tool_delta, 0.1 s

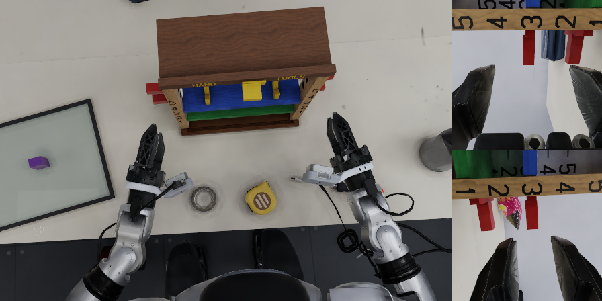R 197 697 175, -34 0 94, 0 -100 1, 30. L -126 694 149, 18 -1 98, -1 100 1, 62. Camera 831, 0 99 17, 100 0 0

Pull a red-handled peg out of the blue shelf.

R501501524500500500499 L498499523500500500471
